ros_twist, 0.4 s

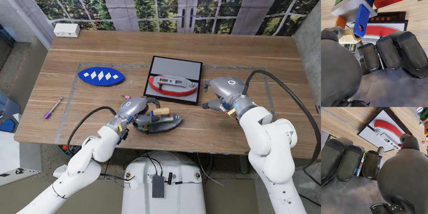R 438 -167 252, 16 14 -98, -97 23 -12, 43, tips -71 -138 228, -69 -192 229, -31 -144 132, -12 -150 119, 3 -158 114. L 427 10 152, 7 -62 -78, 99 12 0, 26, tips -66 147 221, -66 183 222, -29 146 128, -12 151 120, 5 160 111. Camera 121 -9 855, 42 1 -91, 0 -100 -2

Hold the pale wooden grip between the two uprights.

right_twist: {linear: {x: 0.000, y: 0.000, z: 0.000}, angular: {x: 0.00, y: 0.00, z: 0.00}}
right_gripper: {position: 0.044}
right_thumb: {thumb_x: 0.000, thumb_y: 0.000, thumb_z: 0.000}
right_index: {index_x: 0.000, index_y: 0.000, index_z: 0.000}
right_middle: {middle_x: 0.000, middle_y: 0.000, middle_z: 0.000}
right_ring: {ring_x: 0.000, ring_y: 0.000, ring_z: 0.000}
right_little: {little_x: 0.000, little_y: 0.000, little_z: 0.000}
left_twist: {linear: {x: 0.001, y: 0.000, z: -0.025}, angular: {x: 0.00, y: 0.00, z: 0.00}}
left_gripper: {position: 0.000}
left_thumb: {thumb_x: 0.000, thumb_y: 0.000, thumb_z: 0.000}
left_index: {index_x: 0.000, index_y: 0.000, index_z: 0.000}
left_middle: {middle_x: 0.000, middle_y: 0.000, middle_z: 0.000}
left_ring: {ring_x: 0.000, ring_y: 0.000, ring_z: 0.000}
left_little: {little_x: 0.000, little_y: 0.000, little_z: 0.000}
